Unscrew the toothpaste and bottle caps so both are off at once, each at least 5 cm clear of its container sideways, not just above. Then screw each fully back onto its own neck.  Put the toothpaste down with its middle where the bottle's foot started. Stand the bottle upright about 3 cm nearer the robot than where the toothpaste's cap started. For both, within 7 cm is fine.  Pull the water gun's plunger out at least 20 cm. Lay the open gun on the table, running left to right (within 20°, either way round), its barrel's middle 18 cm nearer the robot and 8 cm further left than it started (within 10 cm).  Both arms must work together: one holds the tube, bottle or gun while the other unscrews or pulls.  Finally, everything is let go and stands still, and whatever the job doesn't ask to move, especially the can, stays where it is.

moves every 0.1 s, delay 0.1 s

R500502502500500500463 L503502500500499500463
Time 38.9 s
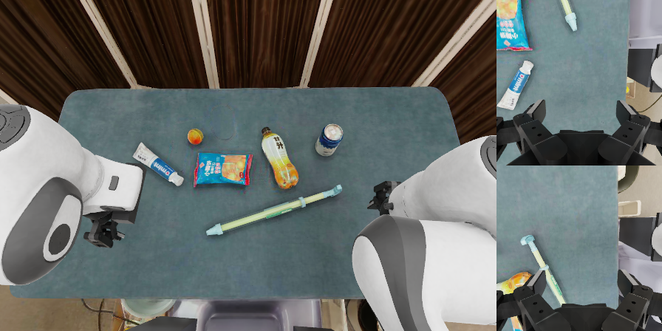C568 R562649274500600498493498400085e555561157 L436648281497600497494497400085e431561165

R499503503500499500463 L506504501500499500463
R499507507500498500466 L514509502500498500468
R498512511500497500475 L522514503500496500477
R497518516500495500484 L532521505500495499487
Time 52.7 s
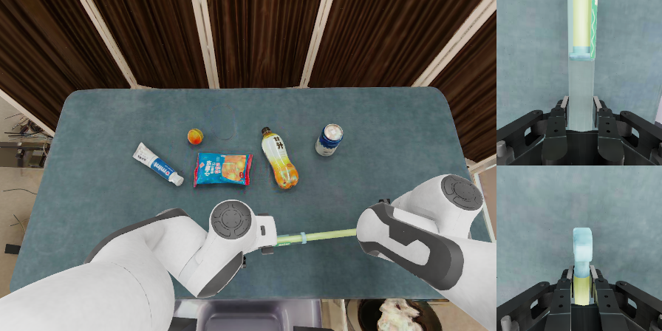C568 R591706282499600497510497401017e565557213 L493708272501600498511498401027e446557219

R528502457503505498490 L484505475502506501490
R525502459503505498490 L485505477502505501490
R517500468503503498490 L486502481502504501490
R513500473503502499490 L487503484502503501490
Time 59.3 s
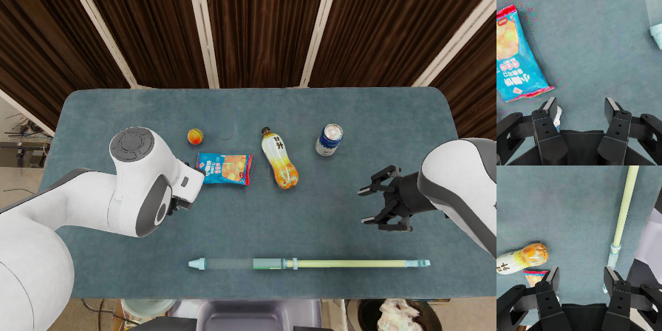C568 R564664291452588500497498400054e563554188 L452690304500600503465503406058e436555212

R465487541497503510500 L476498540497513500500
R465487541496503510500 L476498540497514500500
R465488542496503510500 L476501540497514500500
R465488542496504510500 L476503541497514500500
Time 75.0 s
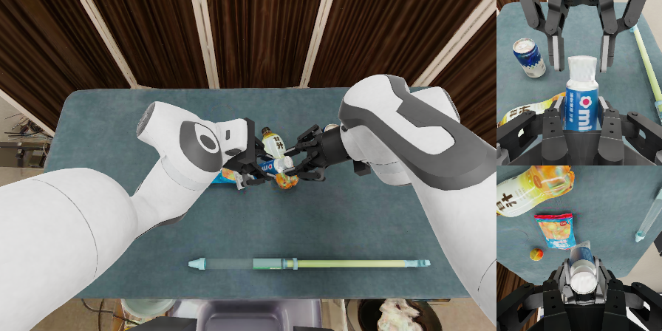C568 R523664316431572500493493401037e557557214 L514672316571571500500500400038e440558226

R501497499500500500467
R502497499500500500473
R501497499500500500473
R501497499500500500473
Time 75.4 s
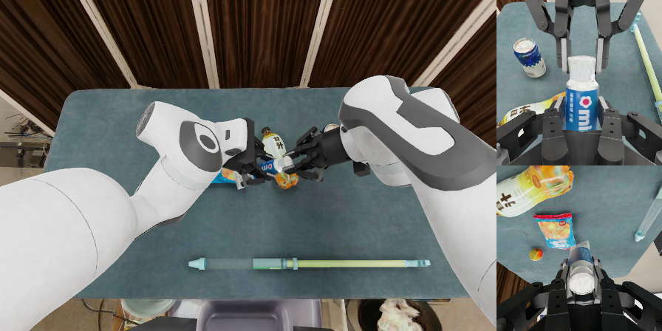C568 R523664316430572500493493401028e557557214 L514672316571571500500500400038e440558226

R501497499
R501498499
R500498499
hold
R500498500510490500490
R500498500520480500490 L499501499
R500499500534465499490 L499501499
R500499499542456499490 L499502499
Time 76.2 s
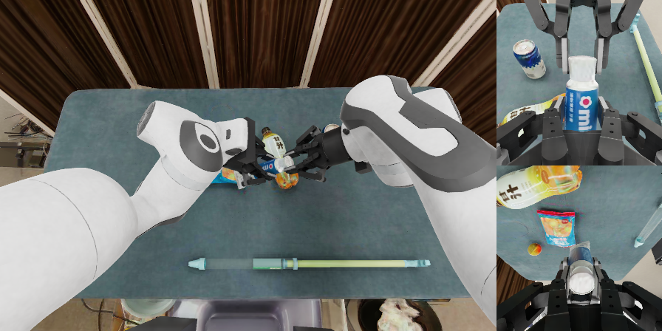C568 R523663316430572500505505400028e557556214 L514671316571570500500500400038e440558226

R500499499534465499490 L498502499
R500499499537461499490 L498502500
R500498499541457499490 L498501500
R500498499534465499490 L498501501
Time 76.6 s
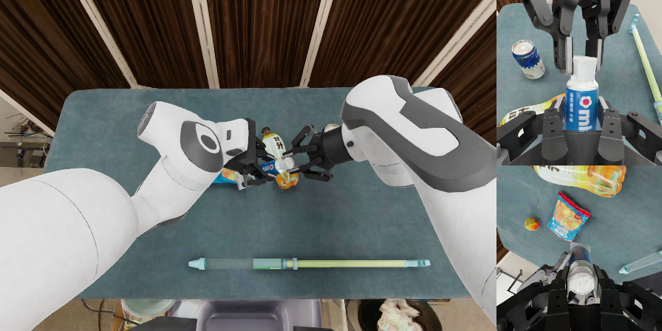C568 R523663316430572501542541419028e558556214 L514672316571570500500500400038e440558226

R500498499536462499490 L497501501
R500498499540457499490 L497500502
R501498498539458499490 L497500502
R501499498535463499490 L499499502
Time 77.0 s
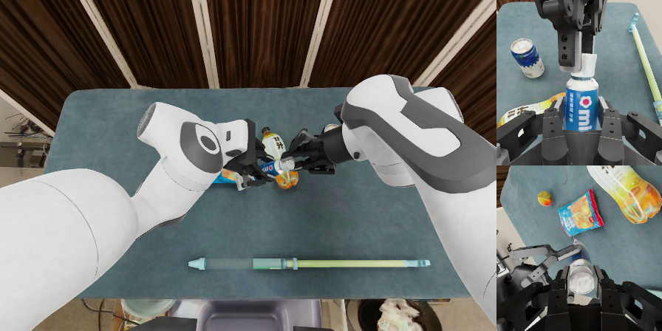C568 R523662317430572501567565464028e558556213 L514672316571571500500499400038e440558226

R503499497522475499490 L502497502
R505499496511485500490 L503497501
R511494496504492500490 L504497501
R516489495501495500490 L504497500
